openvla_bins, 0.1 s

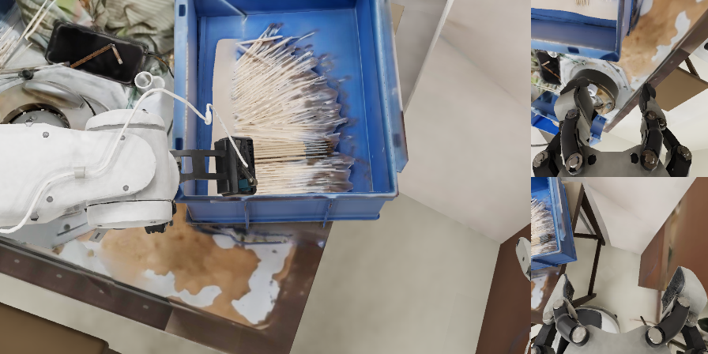R 346 81 734, 16 -53 83, 98 17 -7, 120. L -134 20 850, -2 10 99, 9 99 -10, 60. Camera 1008, 0 -34 -94

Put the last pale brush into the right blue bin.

done
